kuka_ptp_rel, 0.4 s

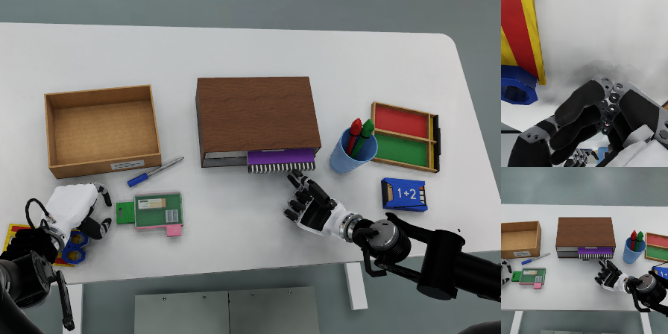R joints 46 -22 13 91 57 -36 18, 437 -40 65, 93 36 0, 1 0 -100, 27, tips -45 123 184, -47 171 203, -49 123 148, -68 130 138, -87 137 128. L joints -71 41 61 -78 23 42 -29, 370 327 8, 5 -66 -75, 100 7 1, 24, tips 36 113 189, 39 174 200, 43 125 148, 65 130 140, 85 134 133. Camera 136 203 911, 34 -17 -92, -4 -99 17

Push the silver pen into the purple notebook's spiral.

R: PTP_REL {A1 5.85, A2 1.07, A3 -4.84, A4 -5.63, A5 4.02, A6 3.91, A7 -2.21}
R: GRIP(32.3)
L: PTP_REL {A1 0.10, A2 0.35, A3 -4.52, A4 -3.92, A5 6.32, A6 1.42, A7 7.49}
L: GRIP(23.7)
